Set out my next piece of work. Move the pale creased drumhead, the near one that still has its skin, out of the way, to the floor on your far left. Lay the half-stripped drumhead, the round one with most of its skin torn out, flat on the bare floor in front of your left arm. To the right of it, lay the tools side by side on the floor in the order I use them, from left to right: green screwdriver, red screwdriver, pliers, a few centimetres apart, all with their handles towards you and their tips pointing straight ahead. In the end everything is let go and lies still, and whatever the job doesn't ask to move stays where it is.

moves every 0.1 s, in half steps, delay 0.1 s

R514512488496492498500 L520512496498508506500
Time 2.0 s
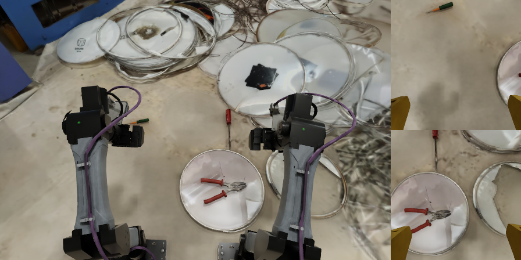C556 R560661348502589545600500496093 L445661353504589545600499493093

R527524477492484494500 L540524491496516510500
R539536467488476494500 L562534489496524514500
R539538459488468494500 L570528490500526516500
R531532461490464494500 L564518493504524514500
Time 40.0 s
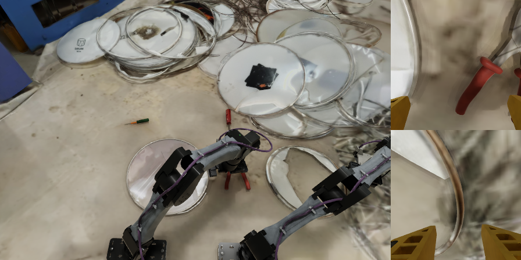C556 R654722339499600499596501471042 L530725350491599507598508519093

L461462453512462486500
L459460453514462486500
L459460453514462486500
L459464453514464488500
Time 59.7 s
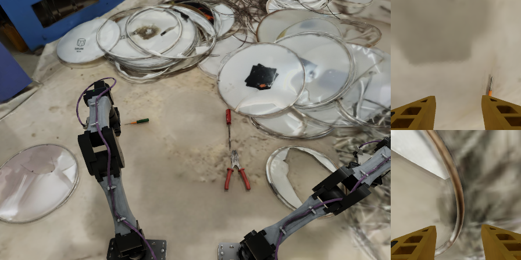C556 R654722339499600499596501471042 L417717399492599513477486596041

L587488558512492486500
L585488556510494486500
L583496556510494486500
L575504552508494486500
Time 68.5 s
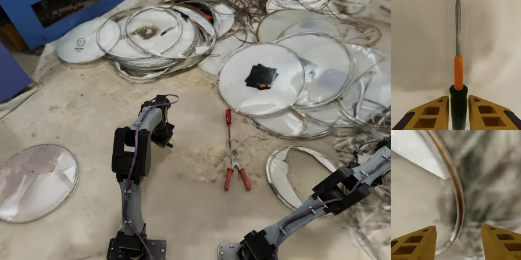C556 R654722339499600499596501471041 L469729388507600504549493587015

L555454441510558492490
L555456441512558490490
L557458441512560490490
L557458439512560488490
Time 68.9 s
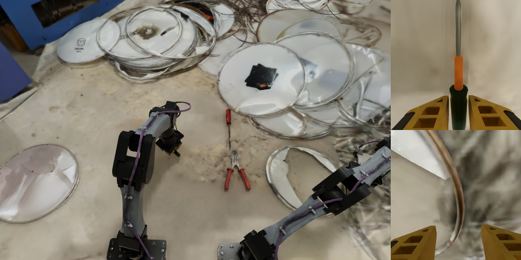C556 R654722339499600499596501471041 L479729378510600500570493571015

L557460441512558488490
L557462439512558486490
L557462439512558486490
L557462439512558484490
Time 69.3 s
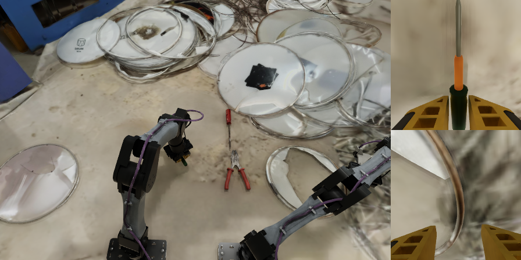C556 R654722339499600499596501471041 L490728367514599496588489545015

L557462439512558484490
L557464439512556482490
L559466439512556482490
L547490449510546484490
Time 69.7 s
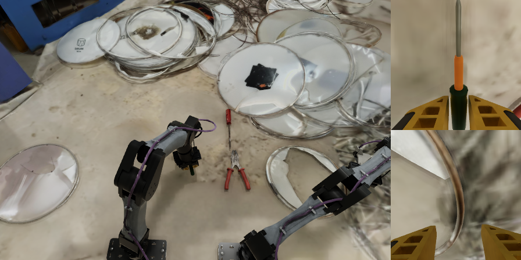C556 R654722339499600499596501471041 L499728357517598493597485520015

L533510463508536486490
L519520474506526488490
L512522490506518490490
L510522500506512490490
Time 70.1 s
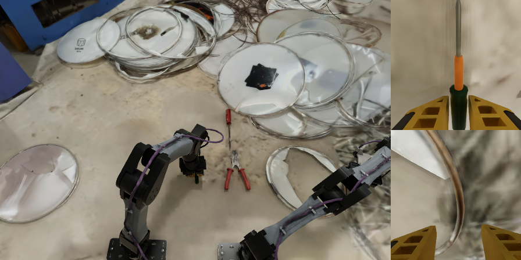C556 R654722339499600499596501471041 L504732351519598491598481504015

L506522500504508492490
L502522496502506494490
L500518494502506496490
L500514494502506496490
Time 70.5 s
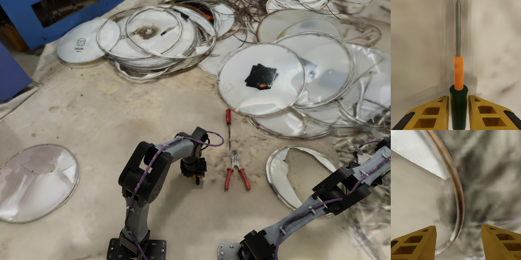C556 R654722339499600499596501471041 L505736351521598492598480502015

L504504500502506494490
L508498508504506494490
L508498508504506494518
L508498508504506494518
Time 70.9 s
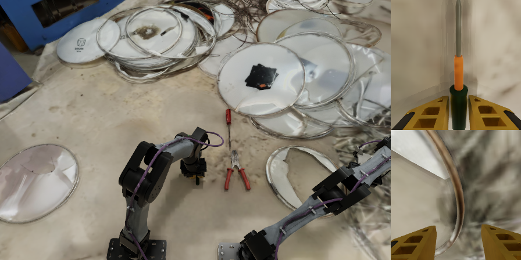C556 R654722339499600499596501471041 L505736351521597492598479502016

L508498506504506494515
L496502504504504498500
L496502506504504500500
L496502506
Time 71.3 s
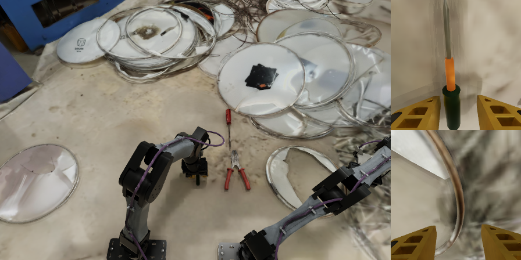C556 R654722339499600499596501471041 L507736352523597492597477500031

L496502506
L496502506
L496502506
L496502506
L496502506
L496502506
L496502506
L496502506
L496502506
L496502506
L496502506
L496502506
L496502506
R504516500502502494500 L496502506
R508534500504502490500 L496502506
R508542498504504488500 L496502506
R526518507510504480500 L496502506
R538492513513504474500 L496502506
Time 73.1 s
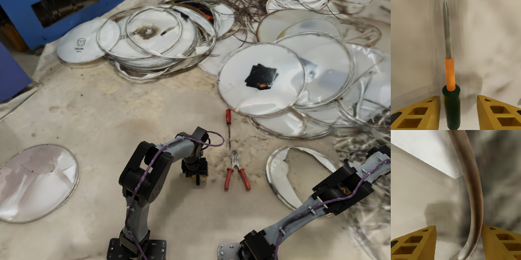C556 R650734337493600496596506471041 L507736352523597492597477500032

R534486511510506478500 L496502506
R526490507508506484500 L496502506
R522488502506506486500 L496502506
R518492500506504488500 L496502506
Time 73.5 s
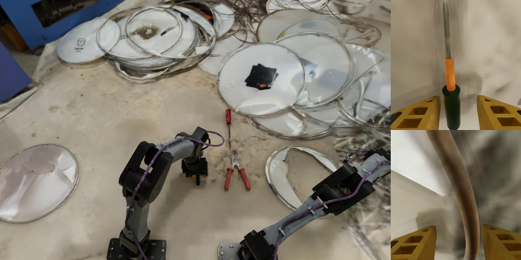C556 R651736337497600498596502471041 L507736352523597492597477500032

R516498498504504490500 L496502506
R514504498502504494500 L496502506
R512508496502506494500 L496502506
R512508496502506494500 L496502506
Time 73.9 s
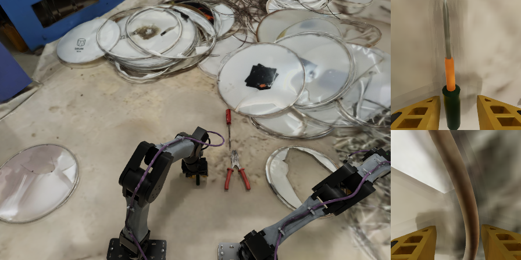C556 R651736337498600498596502471041 L507736352523597492597477500032

R512508496502504494475 L496502506
R512508496502504496475 L496502506
R508508498502504498487 L496502506
R502508500 L496502506
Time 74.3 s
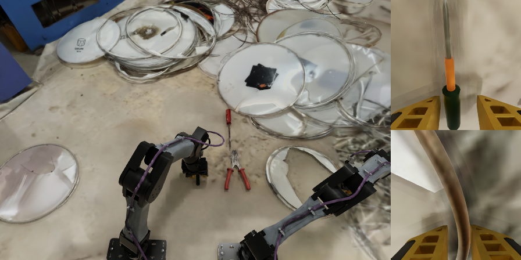C556 R653736337500600499595500469018 L507736352523597492597477500032

R502508500 L496502506
R502508500 L496502506
R502508500500502498482 L496502506
R502506500500502498482 L496502506
R502506500500502500490 L496502506
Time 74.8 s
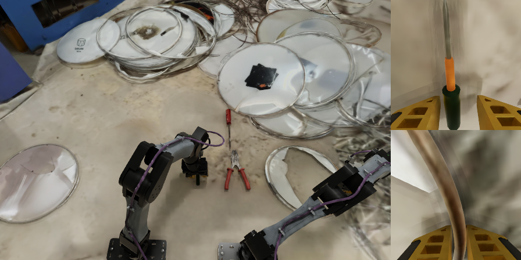C556 R653736337500600500595500469010 L507736352523597492597477500032

R502506500500502500490 L496502506
R502506500500502500490 L496502506
R502506500 L496502506
R502506500 L496502506
R502506500 L496502506
R502506500 L496502506
R502506500 L496502506
R502506500 L496502506
R502506500 L496502506
R502506500 L496502506
R502506500 L496502506
R502506500 L496502506
R488478492 L492472504504504498500
R476450485498502504490 L490444502502504496500
R464406479 L478402502504502496500
R455362473 L466364501506500496500
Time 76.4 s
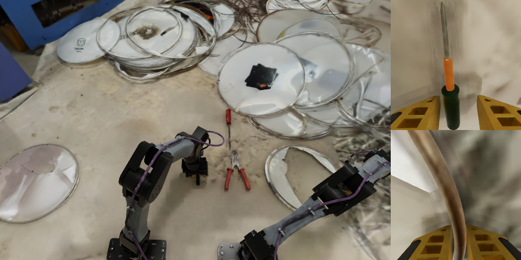C556 R653736337500600500595500469010 L507735352523597492597477499032

R461366475 L466376497
R445346475 L434384483504496504500
R431338472500500498490 L405404464502494514500
R437364475 L413428460498494516500
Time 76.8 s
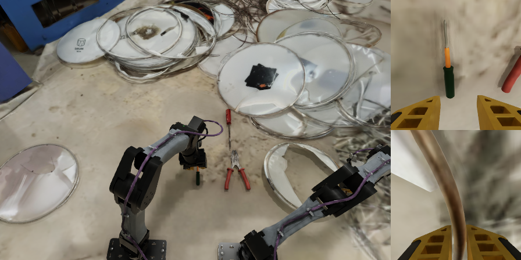C556 R648725334497600498594502467010 L504720354525597496597475499032

R418392482500500500490 L409442456500494516500
R404424490502502498490 L409460446498494516500
R388436497502502496490 L395470438496492518500
R424432514506498488490 L413474448498494516500
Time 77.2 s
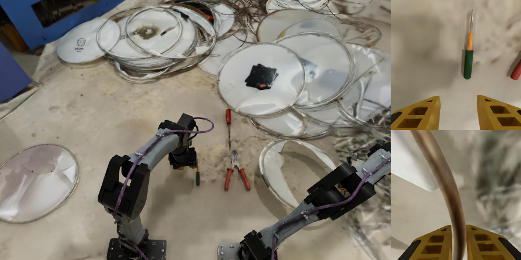C556 R637716330495600496593504463010 L494714351521598497598479503032

R438434521510498484490 L415468452502494516500
R434446516510502486490 L413464454504494514500
R412458508508504490490 L397460448504490516500
R428456510508502492490 L413464454504492514500
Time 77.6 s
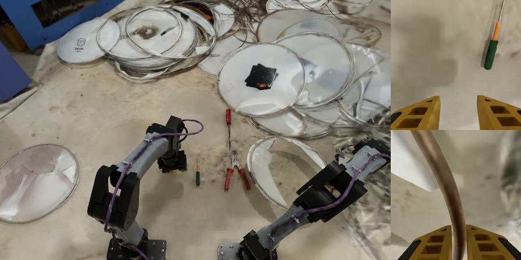C556 R625713331496600497592502462010 L483712347516599499598484508032

R430454514508500490490 L415466452502494514500
R428456512510502490490 L413468448502494516500
R410460508510504492490 L401466442502492516500
R426460508508502492490 L419468446502494514500
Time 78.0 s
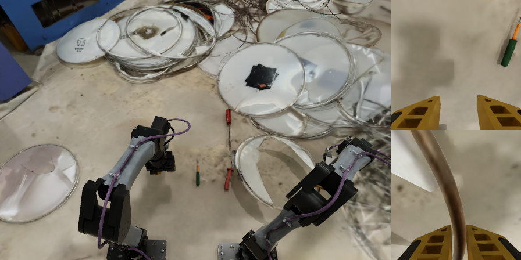C556 R614713332496600497592502460010 L473708345513599503598487513032

R428460512510502492490 L419468444502496514500
R424464510510504492490 L417472442500496514500
R406468508510504494490 L405470438500492516500
R424464506510502494490 L425474442500494514500
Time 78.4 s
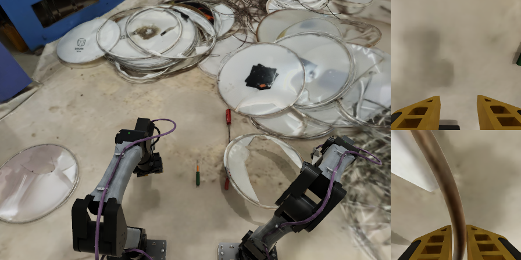C556 R602712333497600497591501458010 L462704342509599507598490518032

R428464508512504494490 L435476455502498514500
R424468508512506494490 L441480467504498512500
R406472506510504496490 L433478474506496512500
R422470506510502496490 L447480477506498512500
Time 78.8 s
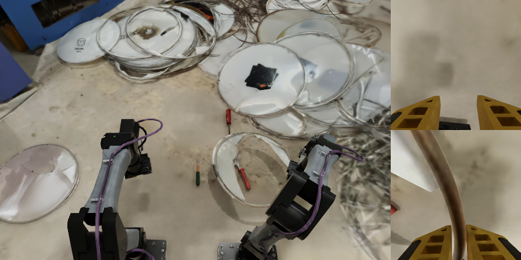C556 R592711333498600497590500456010 L454701340505599510597493521032

R426470506512504498490 L451474461504498510500
R420474504510506498490 L451468447504498510500
R404476504510506500490 L444464433502496510500
R422474504512504500490 L457468435500498510500
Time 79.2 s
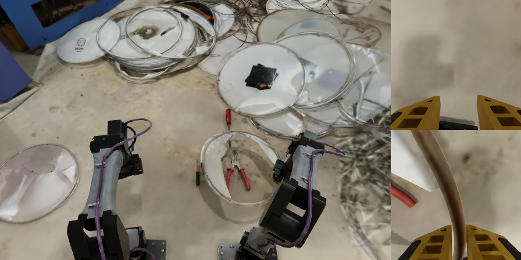C556 R580711334499600497589500454010 L446700339502599512597495524032

R424474502512508500490 L451466441502498510500
R418476500512508500490 L439460449506496512500
R402478502510506502490 L425452452510492512500
R422476500510506502490 L445452461510498512500
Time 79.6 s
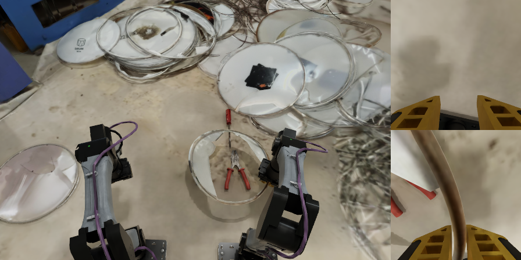C556 R566711335499600498588500453010 L436696333499599514595497530032

R426476500512508502490 L447450463512500510500
R420478498510510502490 L443452463512500510500
R404478498510508502490 L431450458514496510500
R426478498510506504490 L457456467512500508500
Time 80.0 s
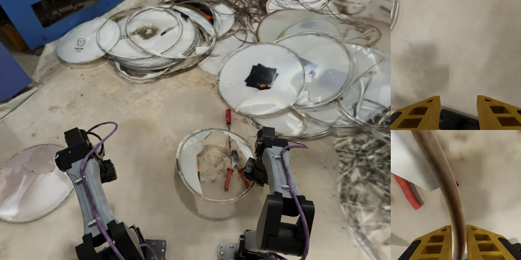C556 R554710336500600498587500451010 L424691330493598519593500536032

R430478498510510504490 L461462471512502504500
R424478500510510504490 L455466473512502504500
R408478504510508504490 L437466471512498504500
R426478504512506504490 L456472479508502502500
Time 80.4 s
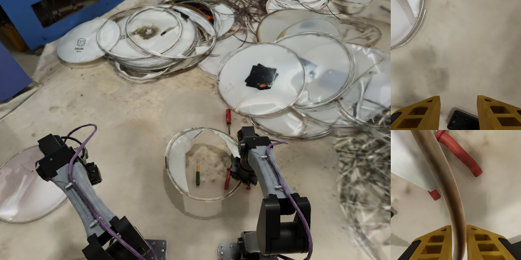C556 R542711336500600498586499449010 L413688326489597522592501540032

R430476512512510504490 L466476487510504504500
R424474520512510506490 L468474489510504508500
R407472528514508506490 L460472487512500510500
R423470530516506506490 L466472491512502510500
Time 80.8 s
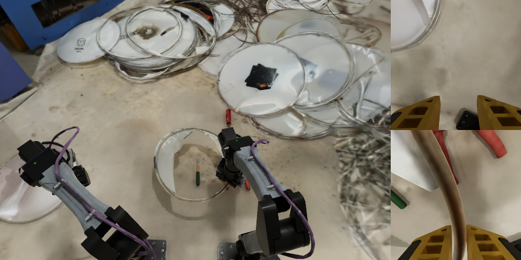C556 R531711335500600497584498446010 L406687324488597523591501542032

R423470526516508508490 L480474498512504510500
R417472524514510508490 L494476502512504508500
R401472522514506508490 L498476504510504508500
R420472520514504508490 L498476502510502508500
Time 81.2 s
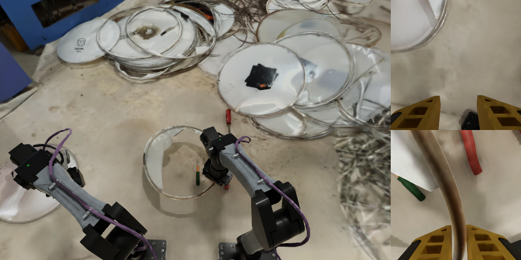C556 R519711337500600498583499444010 L403687323488596523591502542032

R422472518514506508490 L498476502510502508500
R416472518514508508490 L498476502510502508500
R400472518514506508490 L498476502510502508500
R418472516512504508490 L498476502510500508500
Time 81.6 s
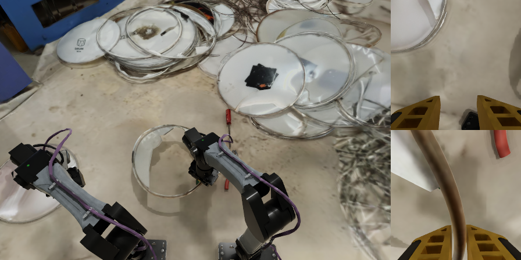C556 R507711337499600498581499442010 L403687323488596523591502541032

R420474518512506510490 L498476502510500508500
R416476518512508510490 L498476502510500508500
R400480516512506510490 L498476500510500506500
R418480512512502510490 L498476500510500506500
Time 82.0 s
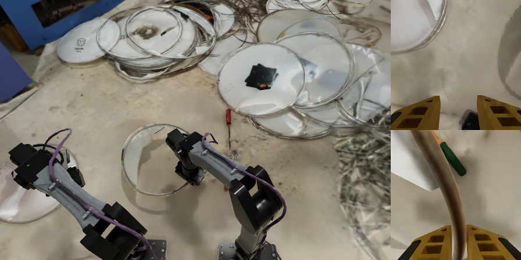C556 R496712338499600498579500439010 L403687323488596524591502541032

R438502509510502508490 L498478500508500508500
R452526505508504506490 L500480500508500506500
R452544503508502504490 L500480500508500506500
R462560499508500504490 L500480500508500506500
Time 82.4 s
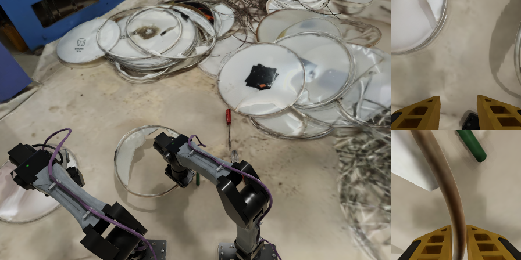C556 R487717338499600498577499437010 L403686323487596524591501541032

R476560499508498504490 L500480500508500506500
R486552504508498504490 L500480500508500506500
R484534510510496506490 L500480498506500506500
R482524512512496508490 L500482498506500506500
